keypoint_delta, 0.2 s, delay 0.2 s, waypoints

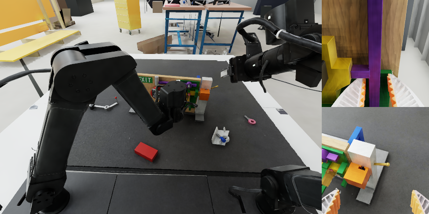R 233 217 423, -13 61 78, 99 0 16, 60. L 71 310 511, 16 -1 99, -2 -100 -1, 19. Camera 487, 0 65 76, 100 0 0

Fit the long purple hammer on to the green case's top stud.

R499500500496500499505501501 L502500497505507500504498499
